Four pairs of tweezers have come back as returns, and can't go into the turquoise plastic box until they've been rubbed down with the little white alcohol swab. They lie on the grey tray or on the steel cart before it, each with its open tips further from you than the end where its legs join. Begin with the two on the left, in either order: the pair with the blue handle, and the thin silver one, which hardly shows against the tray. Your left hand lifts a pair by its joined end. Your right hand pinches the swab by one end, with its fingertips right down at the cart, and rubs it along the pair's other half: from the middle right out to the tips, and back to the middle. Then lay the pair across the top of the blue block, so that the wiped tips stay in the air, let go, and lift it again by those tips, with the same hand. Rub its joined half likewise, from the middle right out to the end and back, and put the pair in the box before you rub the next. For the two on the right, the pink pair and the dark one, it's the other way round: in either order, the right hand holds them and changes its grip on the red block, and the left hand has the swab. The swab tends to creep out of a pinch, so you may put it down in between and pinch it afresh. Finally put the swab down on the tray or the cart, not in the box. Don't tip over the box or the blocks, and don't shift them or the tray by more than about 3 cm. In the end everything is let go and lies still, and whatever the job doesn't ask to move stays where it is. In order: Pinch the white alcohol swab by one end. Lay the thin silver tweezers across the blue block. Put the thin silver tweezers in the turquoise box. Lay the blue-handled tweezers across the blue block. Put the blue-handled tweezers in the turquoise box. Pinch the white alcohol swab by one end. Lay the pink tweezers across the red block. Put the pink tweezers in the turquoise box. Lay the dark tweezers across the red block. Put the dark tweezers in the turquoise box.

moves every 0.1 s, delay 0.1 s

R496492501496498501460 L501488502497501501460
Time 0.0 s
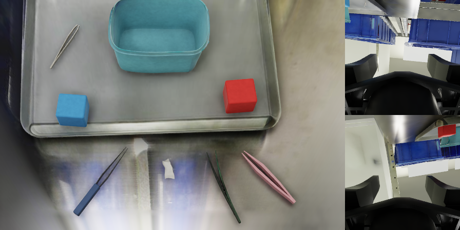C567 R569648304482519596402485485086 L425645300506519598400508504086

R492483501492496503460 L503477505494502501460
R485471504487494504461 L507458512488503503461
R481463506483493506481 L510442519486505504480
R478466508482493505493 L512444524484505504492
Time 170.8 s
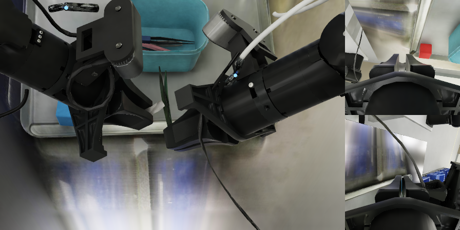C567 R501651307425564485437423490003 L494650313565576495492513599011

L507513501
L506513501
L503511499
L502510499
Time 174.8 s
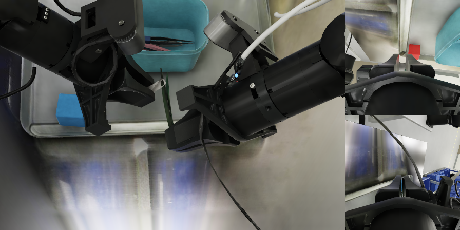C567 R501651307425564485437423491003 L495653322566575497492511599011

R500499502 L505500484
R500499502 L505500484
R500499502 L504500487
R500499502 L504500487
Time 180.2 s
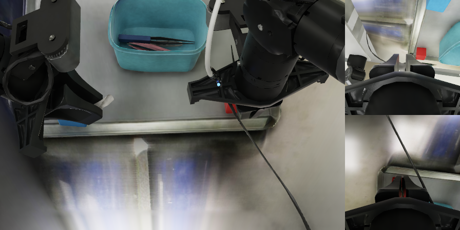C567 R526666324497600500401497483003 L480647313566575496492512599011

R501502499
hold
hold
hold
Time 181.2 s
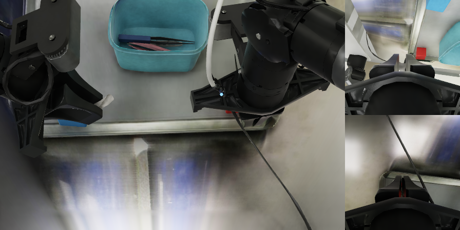C567 R528670322499600498401499483003 L480647313566575496492512599011

R498500503502499501530
R498500503501499501530
R499500503501500501520
R499500503
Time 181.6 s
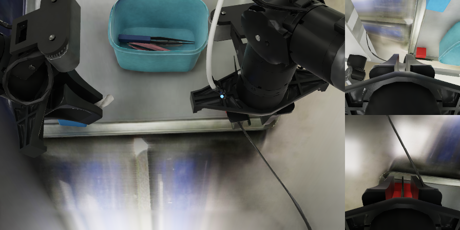C567 R528670323499600499401499483031 L480647313566575496492512599011

R498500502
R498500501
hold
R499491506501501501500
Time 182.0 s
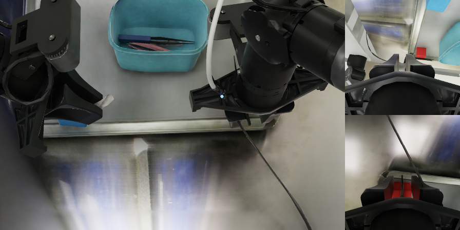C567 R527670323499600499401499483032 L480647313566575496492512599011

R499483512503502501500
R497485526505505501500
R498491535506507501500
R500497530504507500500
R500498527504507500500
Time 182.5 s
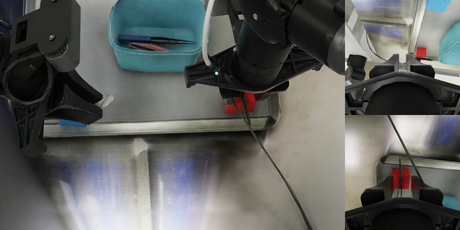C567 R525667331497600505401497487032 L480647313566575496492512599011

R500497525504506500500
R500496525505506500500
R500495522505505500500
R500495519505505501500
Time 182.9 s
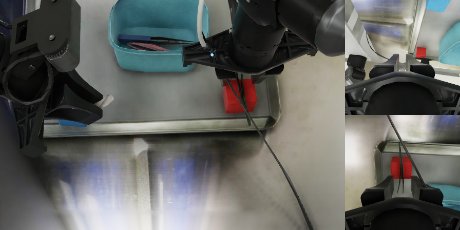C567 R525669338498600508400499492032 L480647313566575496492512599011

R500494517504504501500
R500493517504504501500
R500492516505503501500
R500492515505503501500
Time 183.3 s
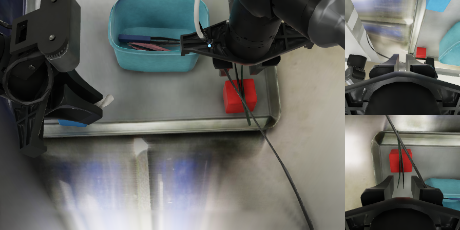C567 R525669342498600509400499495032 L480647313566575496492512599011

R500492515505503502500
R499492514504503502500
R500491511504503502500
R500491509504502501500
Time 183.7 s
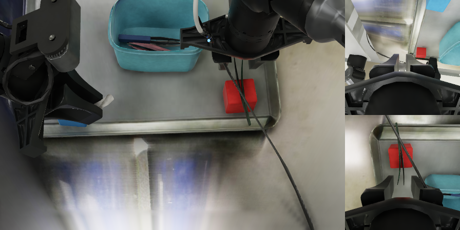C567 R525670344499599510400499496032 L480647313566575496492512599011

R500491507504502501500
R500491507503502501500
R500491507503501502500
R500492506503501501500
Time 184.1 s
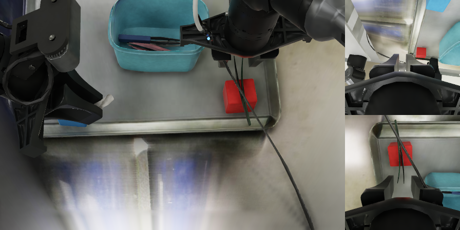C567 R524669345499599512400499497032 L480647313566575496492512599011

R501495503
R500495502
R499496501
R499497501
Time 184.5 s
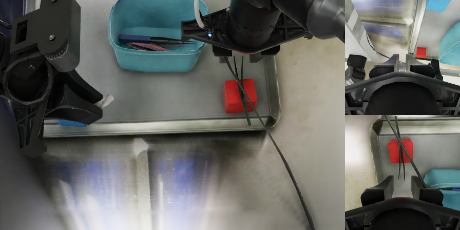C567 R525668346498599513400499498032 L480647313566575496492512599011

R499498501
hold
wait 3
R500505499
R500509499
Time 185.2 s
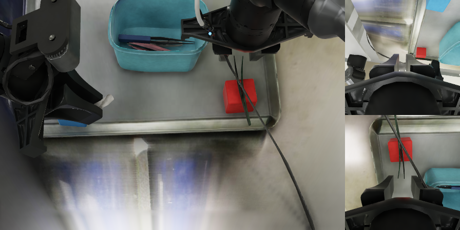C567 R525668346498599514400498498032 L480647313566575496492512599011

R501513498
R502516496499501500500
R502517495
R503517495
